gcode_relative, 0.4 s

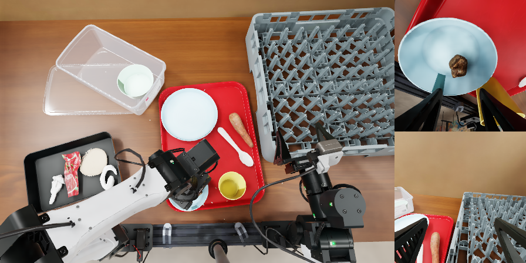R 240 -218 222, 98 18 1, 18 -98 2, 94. L 120 32 82, -10 -23 -97, 77 -63 7, 53. Camera 65 29 789, 30 -1 -95, -2 -100 0

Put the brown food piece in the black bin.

T2 G91 G1 X-0.3 Y0.0 Z-0.2 A0.1 B0.1 C0.0 S53.6
